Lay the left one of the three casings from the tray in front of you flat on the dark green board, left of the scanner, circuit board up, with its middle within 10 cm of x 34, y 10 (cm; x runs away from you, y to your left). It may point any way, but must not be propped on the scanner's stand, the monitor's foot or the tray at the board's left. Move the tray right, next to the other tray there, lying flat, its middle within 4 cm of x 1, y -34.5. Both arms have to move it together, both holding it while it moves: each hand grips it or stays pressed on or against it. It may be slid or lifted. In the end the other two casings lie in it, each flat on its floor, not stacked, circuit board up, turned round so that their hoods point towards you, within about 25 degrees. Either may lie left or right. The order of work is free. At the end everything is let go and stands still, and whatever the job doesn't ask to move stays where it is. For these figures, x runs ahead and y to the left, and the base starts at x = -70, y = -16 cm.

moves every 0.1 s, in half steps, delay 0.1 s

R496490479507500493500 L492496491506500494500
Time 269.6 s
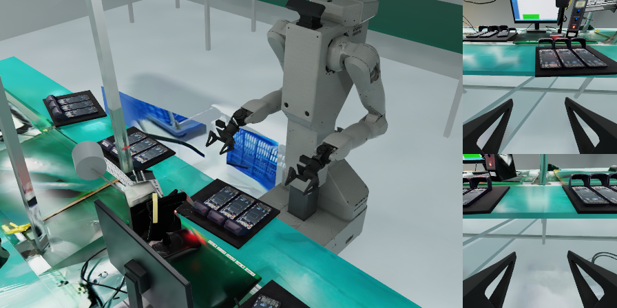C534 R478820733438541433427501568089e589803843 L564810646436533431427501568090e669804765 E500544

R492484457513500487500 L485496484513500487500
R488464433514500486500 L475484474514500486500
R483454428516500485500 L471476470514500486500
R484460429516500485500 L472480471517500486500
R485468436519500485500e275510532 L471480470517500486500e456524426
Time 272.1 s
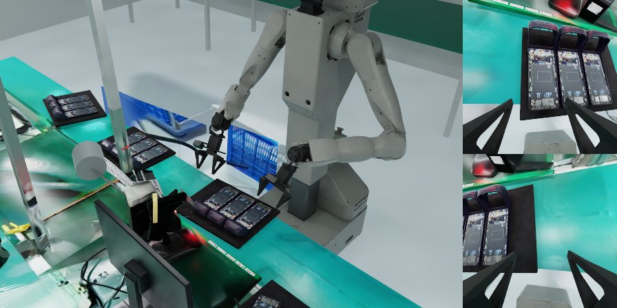C534 R471807671468577445429519568089e514788804 L534806618447576464427481566090e662779678 E500544

R492504449490502496500e479484470 L478508466500496511500
R500500445489500497500e478484471 L475508477501498513500e493484476
R491498445487500498500 L465506478500500517500e491484476
R478498449489502500500 L472506466500498514500
R487500457490502498500 L485500459498496510500
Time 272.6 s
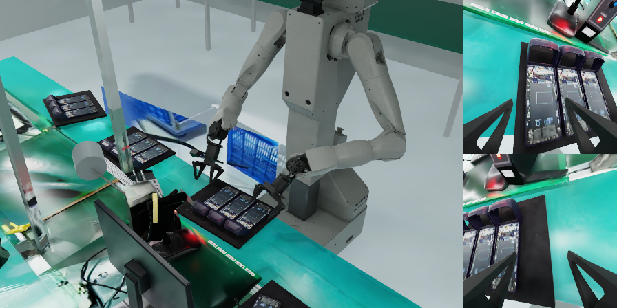C534 R469810658470572437430529566089e510785797 L526809610437568462429470564090e660777674 E500544

R496498462490500498500 L481500477498498510500
R503498475 L487500493
R500498480 L487502498500500503500
R495496480497500500500 L487504496500502503500
R496496479494500500500 L487502493500500506500
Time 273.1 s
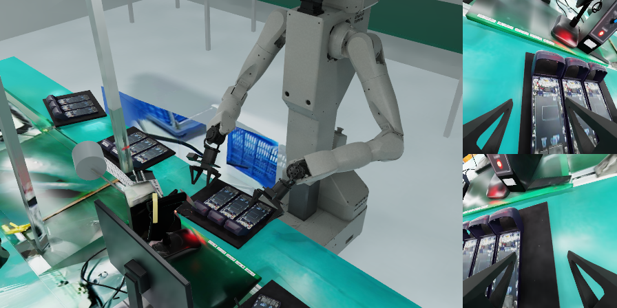C534 R467810651470568433431533565089e510784792 L523809603433563460430466564090e658777673 E500544

R499496479 L490502493
R500500480496500499500 L490502496500500503500
R499496479 L489500494499500504500
R497496483 L489500494
R499496487 L493502498
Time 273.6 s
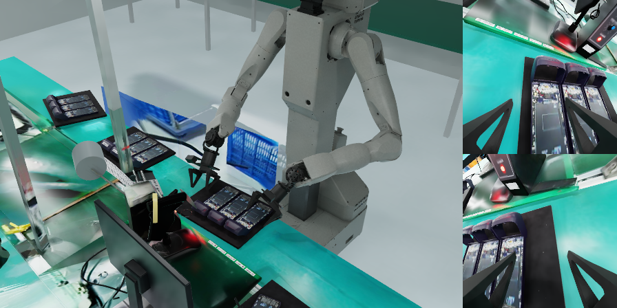C534 R466811648471567431431535564089e510784790 L522809601431560459431465563090e656777673 E500544

R500494492 L494500506
R503496494 L497498506
R501496496 L497500506
R500496497 L499500504
R501496496 L499500504
R501496496 L499500504
R500496497 L499500504
R501496496 L499500504
R500496497
R500496497
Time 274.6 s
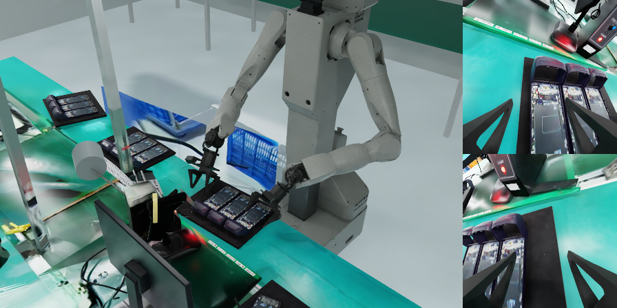C534 R466811647470566431431535564089e510784789 L521810601431560459431465563090e655777673 E500544

R500496497
R500496497
R500496497
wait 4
R503510503497502500500 L500512503501502501500
R506522503 L497526506
R507528502 L499532504
R510532502 L497528506
R509520497 L494518506
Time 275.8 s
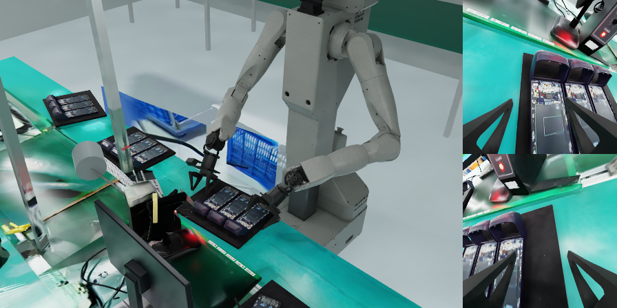C534 R467814646470565430432536563089e511784789 L520814602431560460432464564090e654778674 E500544

R509510494 L493512507
R520502486499498499500 L484504515501502504500
R530498479497498497500 L476498524503502506500
R539492474494494494500 L471492531506504506500
R550486468493492490500 L465490542507508507500
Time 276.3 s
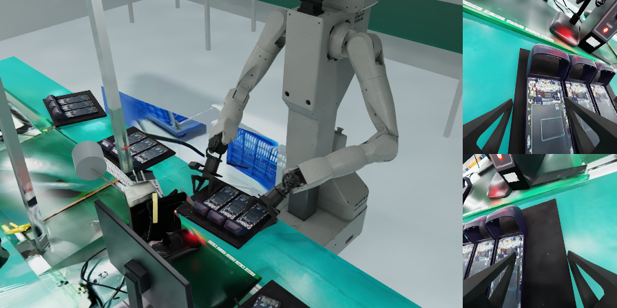C534 R469817645469565431432535564089e512785787 L518817603430559459432464564090e653779675 E500544

R561480463490488487500 L458486552510512510500
R570480460490486487500 L454484559511514512500
R576480457489484486500e526504481 L448482564511514514500e480512519
R579478458488484484500e526504481 L445480567511514514500e480512519
R586474453485484484500 L442478573511516514500
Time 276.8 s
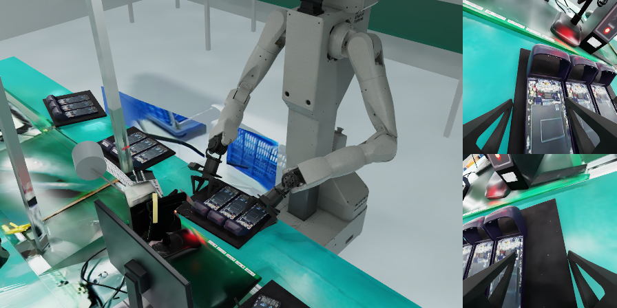C534 R468817644469566432432535565090e513785786 L518817603431559459431464563090e652780676 E500544

R589472451485482484500 L442478575512518516500
R593468449485482484500 L439476578514518517500
R597468448485480481500 L435476582514520517500
R603468445483480480500 L432474585515520519500
R606466442483480480500 L431472589515520519500
R607468444483478480500 L431472589515520519500
R606470445483478480500 L432474588515522519500
R606468445482478481500 L432474588515522519500
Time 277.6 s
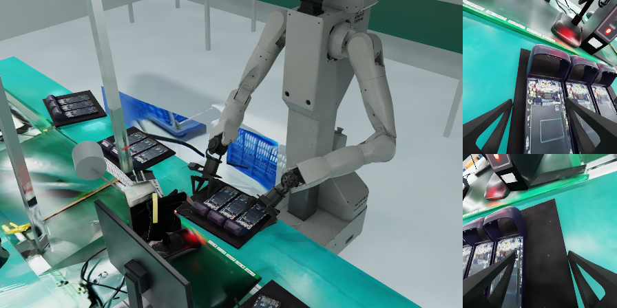C534 R468817644468566432433535565091e515785785 L518817603432560458431464562091e651780676 E500544

R606468445482478481500 L432472588515522519500
R606468445483478480500 L432472588515522519500
R606468445483478480500 L432474588515522519500
R606470445482478481500 L432472588515522519500
R606468445482478481500 L432472588515520519500
R600456445482478481500 L434460581514520520500
R594446448480478483500 L435450574514522523500
R587442455480478483500 L429446582514522523500
R580442462480480483500 L422440589512522521500
R567448477482480481500 L406442604512522521500
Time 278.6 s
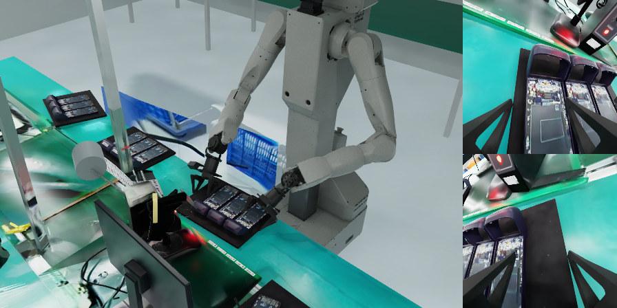C534 R468815644469565431433536565091e514785786 L517816603431560459431463563091e651780676 E500544

R558458488483482483500 L395448613512522521500
R565464479483482483500 L405458606514520520500
R561468483483480483500 L400458613512520519500
R557466490482480481500 L393458617511522520500
R563464481480480483500 L402456609511522520500
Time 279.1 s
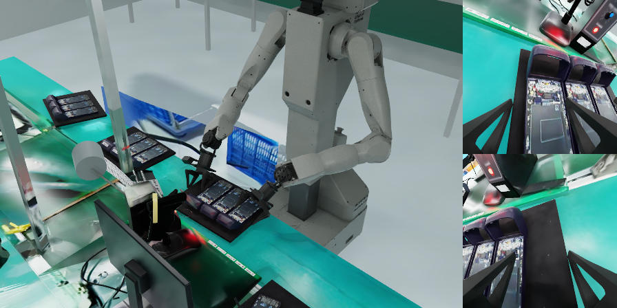C534 R461814651468566431434536565091e511785792 L510814609431560460432464563091e646782678 E500544

R557466484482482484500 L397456615514522520500e449516530
R554464487482480484500 L395458618512520519500e441518534
R564464477482480484500 L405458609514520520500
R555466483483482483500 L399458617515522521500
R553466485482480481500 L395460618512522519500
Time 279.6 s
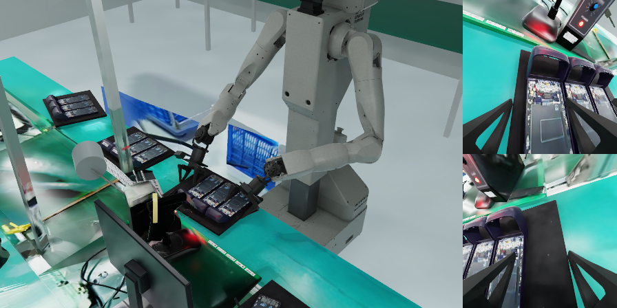C534 R452814661467566432434536567091e508784799 L500813618430559461433463564091e638785682 E500544

R564464474480480483500 L408460609512520519500
R554466478482482484500 L400456616512522521500
R551464484480480483500 L396456620512522519500
R563464473480480483500 L409458610512520519500
R553466480482482484500 L402454620514522520500e447510534
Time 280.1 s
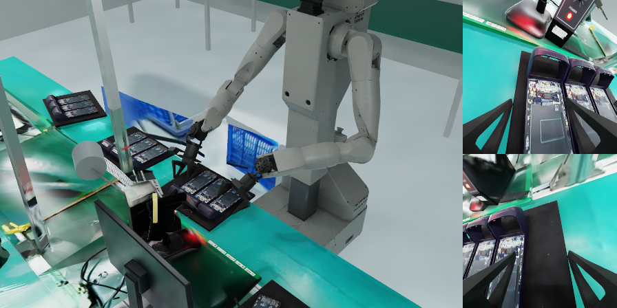C534 R445814669467566432435536567091e505783806 L491813625429560462434463565091e631786684 E500544

R547466482482480484500 L396456623512522519500
R560468473480480483500 L408458615512520519500
R550468477482482484500 L403456621514522520500
R547468480479480484500 L399456623512520519500
R560468470480480483500 L411456612512520519500
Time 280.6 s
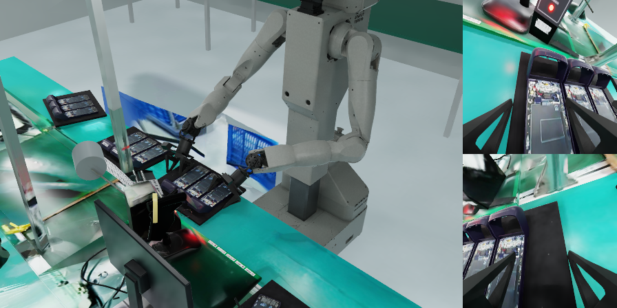C534 R437814677466566433435536567091e502781812 L483813632429559462434463566091e624787688 E500544

R548470475482482484500 L402450623512522519500
R564470460480482483500 L418454608512522519500
R557472470480480483500 L409452616512522519500
R566472461480480483500e493490507 L419452609512520519500
R556472468480480483500e489488511 L412452616512520519500e450500537
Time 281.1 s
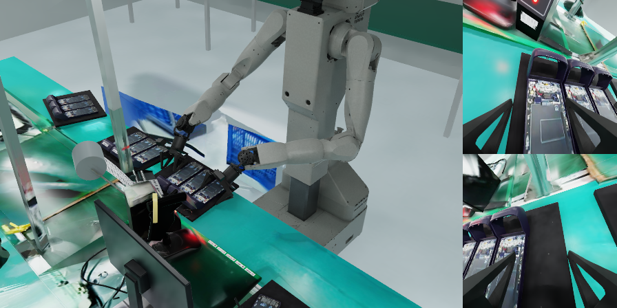C534 R430814684466565432436536567091e499779817 L475813638429559462435463566091e617787691 E500544

R561472460482482484500 L420452610514522520500
R556472466482482484500 L413454617515522519500
R556474463480480483500 L415458616514522517500
R557478461480480483500 L415462616512520519500
R566486456482482484500 L426470611512520519500
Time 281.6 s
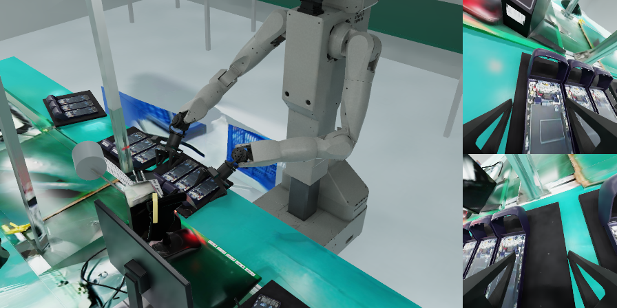C534 R424814689466565432436536567091e496776821 L469813643429559463435463566091e612788694 E500544

R579492446482482484500 L438480599514520517500
R574492453486484486500 L456482576513518513500
R563492467490486487500 L472484560508514509500
R546490478493490490500 L481484544506510506500
R530492488497492494500 L491488525503508503500
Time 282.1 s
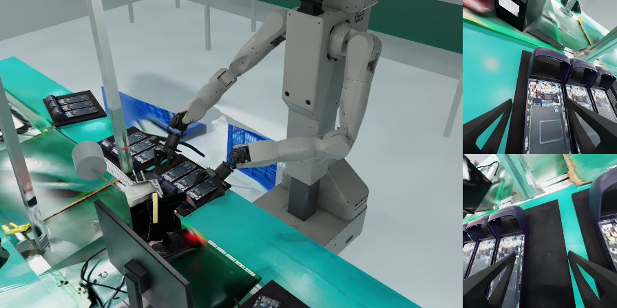C534 R423816691466565433436536568091e496776822 L468816645429560463435463566091e611788696 E500544

R516492493499496499500 L496488513500504503500
R501490501500500500500 L501490499499500501500e501500507
R497484506 L504486493e501500507
R493480510 L507482490
R496468507e486482514 L509474492
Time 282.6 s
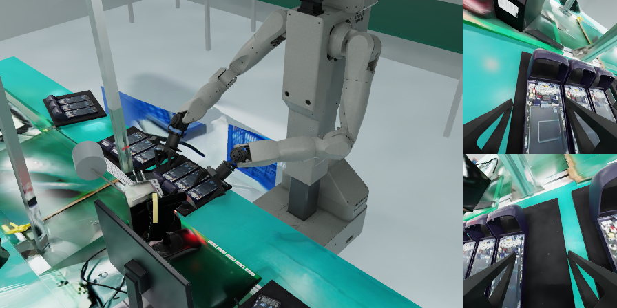C534 R423816692466566433436536568090e495775823 L468815646428559464436463567090e611788696 E500544

R499458504e484482512 L507466493
R506440500506500503500 L504472499495500489500
R517434497511498500500 L499480504490500479500
R517452495506498500500 L491484506493500484500
R523466498513498502500 L486478508490502484500
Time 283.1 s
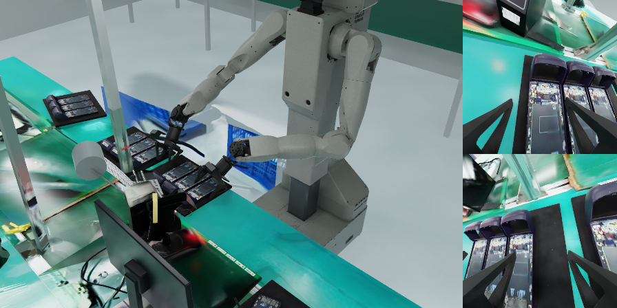C534 R426806692468569435435534568090e492773824 L469810645434564461433471568090e609787695 E500544

R532480505523498500500e477478500 L490480510485502479500
R537484501518496499500e470470504 L489482508486502480500
R527478499513494502500 L486484508485502481500
R506474509514498503500 L489494508482502479500
R503484506510500502500 L491498508489502486500e476494512
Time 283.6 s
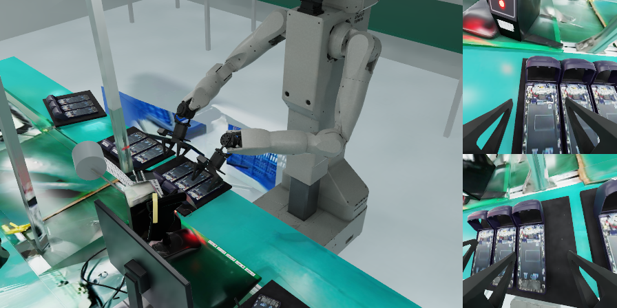C534 R434803692470578445433524571090e489770823 L467807648445570454430493571090e602785695 E500544

R503492500e470466512 L493502504e487498515
R501494501e464458518 L497510500
R490488507 L501518501
R476476507 L506520497
R490488504 L503518500
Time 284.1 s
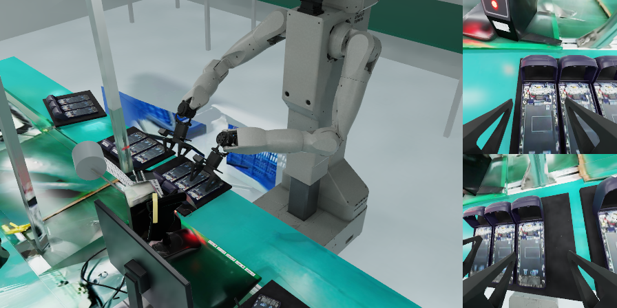C534 R434803693470579447433522571090e484765824 L465809649448570452431498572090e599784697 E500544

R497496503e479472512 L504516499
R497496503e480472511 L504510496
R490490507 L504504496
R483480505 L504502496
R494490503 L504500496
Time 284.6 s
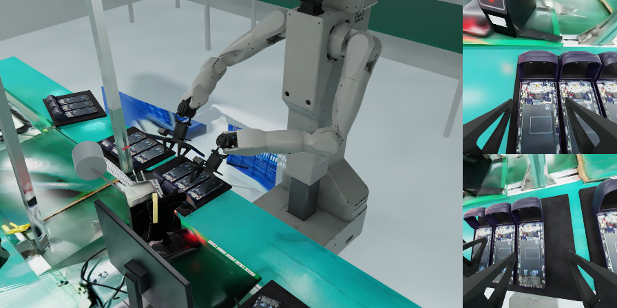C534 R434803693470579447433522571090e482762825 L465811649448570452431498572090e599784697 E500544

R497496503 L504500496
R497496503 L504500496
R497496503 L503500497
R500496503 L503500497
R499496504
R499496501
R499496501
R499496501
R499496501
R499498501
R500498503
R500496503
R499496501
R499496501
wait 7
L501504501497500497500
L504512501
L503522503
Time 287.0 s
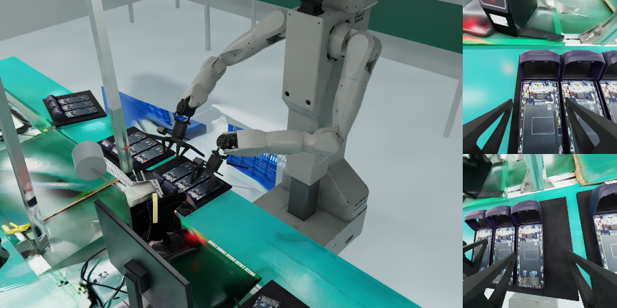C534 R433802693469579447434522572090e481762825 L466812649448570451431499572090e600784697 E500544

L503526500
L503522500
L501514501e498502513
L500506500e497502514
L503508500
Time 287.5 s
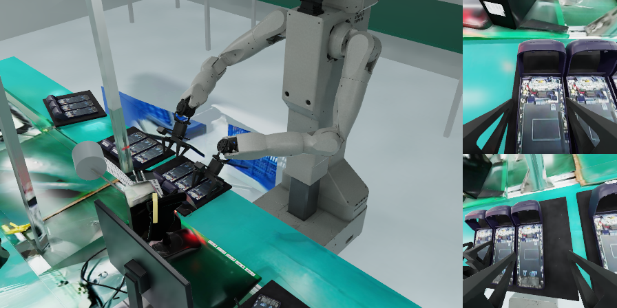C534 R433802693469579447434522572090e481762825 L467818648449570451431500572090e601785698 E500544

L501504501500500500495
L503502500499500499495
L501498499
L501496499
L501496499500500500494
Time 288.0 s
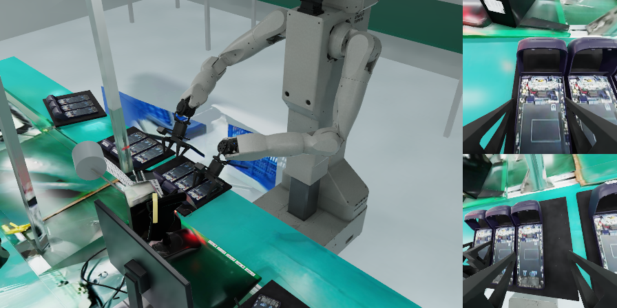C534 R433802693469579447434522572090e481762825 L467818648448570451431500572085e601785699 E500544

L500496500500500500494
L501498499500500500488
L501498499499500499488
L503498497499500499488
L503498497499498499494
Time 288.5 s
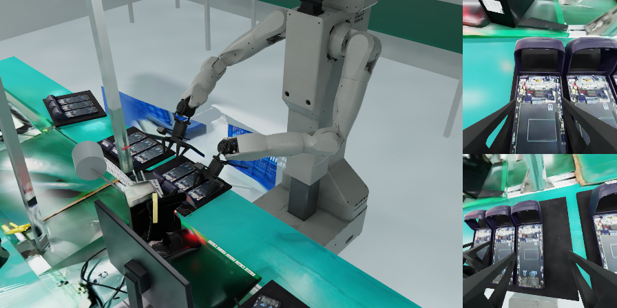C534 R433802693469579447434522572090e481762825 L467818649448570451431499573075e601785699 E500544

L503496497499498499494
L503496497499500499494
L503498497499500499504
L503496497
L503496497
L503488497
L503480497e496500510
L501462499e493500513
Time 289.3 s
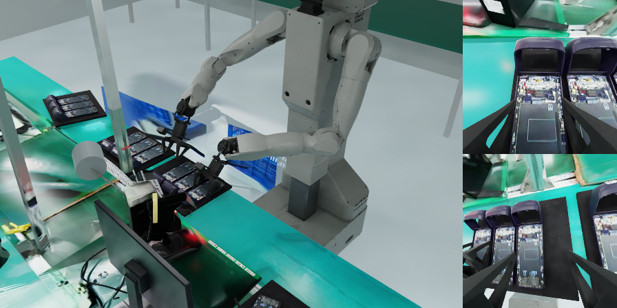C534 R433802693469579447434522572090e481762825 L467818648449570451431500572075e601786699 E500544

L499442499
L490432510
L484430510
L489456505
L491474503
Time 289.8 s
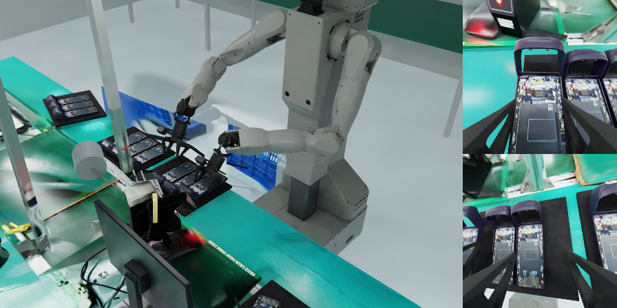C534 R433802693469579447434522572090e481762825 L469809648450571450431502572075e600786700 E500544

L493484501
L496486501
L496486501
L496486501
L496488501
L496488501
L496490501
L496490501
L496490501
L496490501
L496490501
L497492500
L499496499
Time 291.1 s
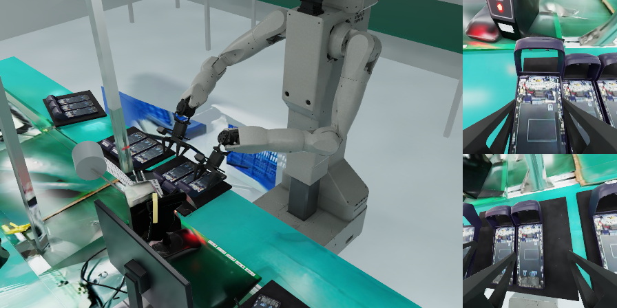C534 R433802693469579447434522572090e481762825 L468807648449570450431501572075e600786700 E500544

hold
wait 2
R507498504501498499500 L519498482
R514500509503498497500 L536498462
R520500512506498497500 L553498446500498500500
R522504515507500496500e486478511 L566506433
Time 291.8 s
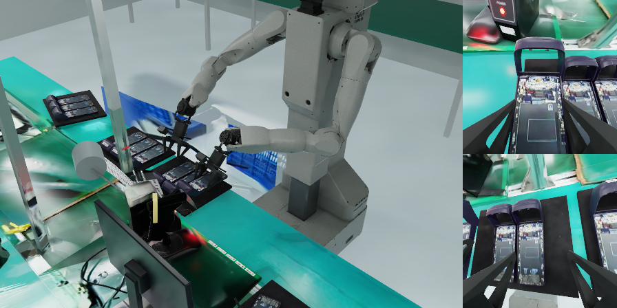C534 R435802694470580448433521571090e481762826 L470805646448570452432499573075e602786699 E500544

R524502513507500496500e481472512 L563506439
R507494510 L539506465
R503486509503500500500 L539504465
R517492512506498497500 L544500460501498499500
R529500516510498496500e483472511 L555500447
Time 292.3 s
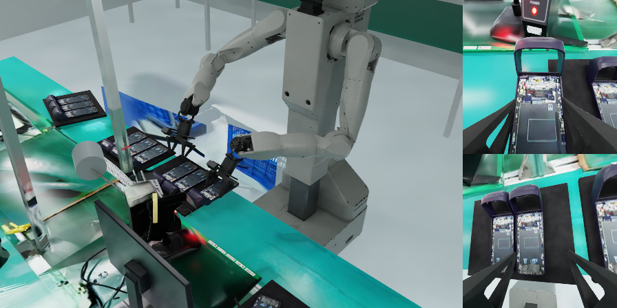C534 R440803697473584453434519572090e479758828 L481806634449570451431500572075e611786693 E500544

R521500510506498497500e476464510 L545504454
R513494513506498500500 L545504457
R508486514506500500500 L547502457e549488461
R525492515509498497500 L555500450e557484453
R522498509506498497500e480468505 L547500451
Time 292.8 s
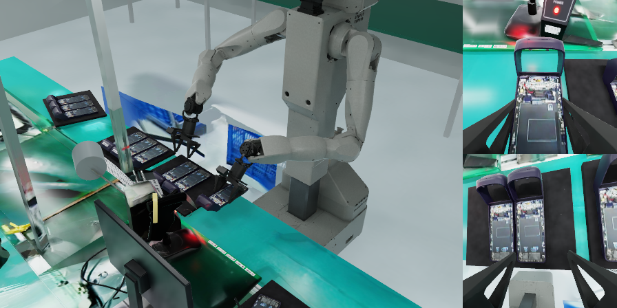C534 R446804701476588459433515573090e476754830 L492807624449572452431498572075e620785686 E500544

R521500510506498497500e476460507 L546494447496496499500
R515492516507500499500 L543494453
R513482513507500499500 L553498449e555476456
R513490507 L545502457e546474456
R520498509506498497500e479464501 L548500446497496497500
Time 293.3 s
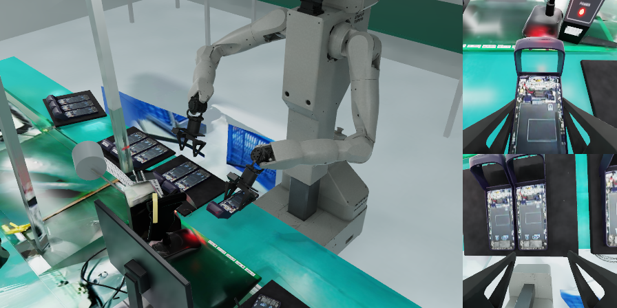C534 R452805704478591464433512573090e473749831 L502806613449571451430499571075e629782679 E500544

R527502516509498497500e476458501 L545492440
R524494519510498499500 L548492440
R503480506 L539498454e539468460
R506484506503498500500 L535500444496496499500e533462454
R522498515509498497500e466436491 L531496434
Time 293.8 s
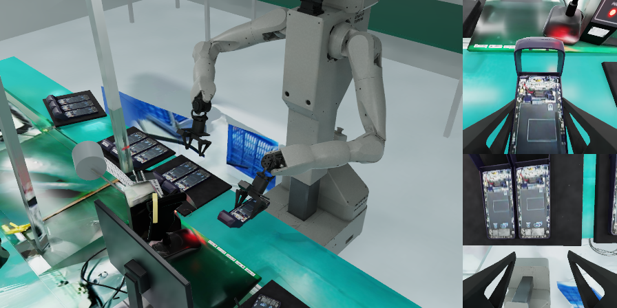C534 R458806707481593470431509572090e469743831 L511806602450571450429500570075e637777670 E500544

R529498519511498497500e459420487 L535490416497496500500
R510484507e466432485 L526490441
R508478506506498500500e468432484 L514492439e502466465
R515482510508498500500e469430482 L501498435500498500500e491460459
R521486513510498499500e472434480 L502494418
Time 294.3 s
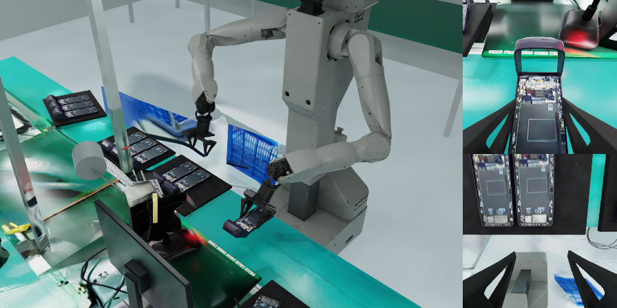C534 R464808711484596477430505571090e463733829 L515807590451571450429500570075e640771663 E500544

R514484506e480452485 L508484431496494501500
R508482503503498500500e486462488 L500488439494494500500
R504484499501498501500 L484498452
R508488500503500500500 L480502453e464470477
R510496504 L482494459e471470478
